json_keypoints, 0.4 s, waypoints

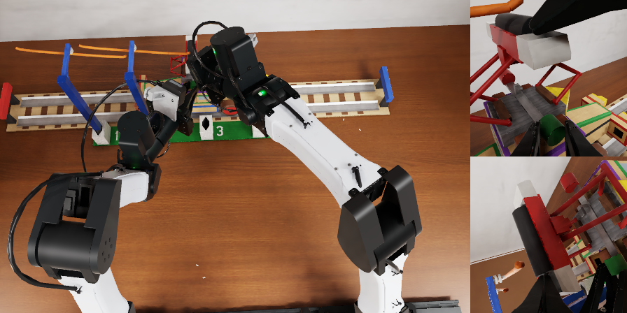R 500 90 235, 65 56 -51, -39 -33 -86, 0. L 487 102 165, 84 -54 -6, -54 -84 0, 19. Camera 29 22 899, 37 -1 -93, -4 -100 0
{"right": {"points": [421.9, 22.8, 296.0, 503.9, 93.5, 243.2, 496.1, 86.8, 226.0]}, "left": {"points": [386.4, 166.7, 171.9, 476.6, 85.6, 164.9, 497.5, 118.1, 164.8]}}

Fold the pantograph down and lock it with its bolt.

{"right": {"points": [422.5, 22.6, 258.3, 500.7, 89.8, 196.0, 491.7, 82.3, 179.8]}, "left": {"points": [386.1, 165.0, 171.8, 480.7, 90.9, 164.7, 491.7, 107.6, 164.6]}}
